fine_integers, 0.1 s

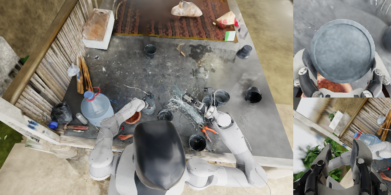R 399 -174 642, 42 89 19, 54 -8 -84, 35. L 582 36 110, 45 -39 -81, -66 -75 0, 107. Camera -42 29 1415, 47 2 -88, 9 -100 2
39875,-17398,64235,-14311,-745,-8233,3518,58163,3605,11024,26188,-9783,8553,10709

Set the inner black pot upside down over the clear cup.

39862,-17380,64225,-14320,-736,-8252,3502,58059,3899,8709,26264,-9787,8485,9008
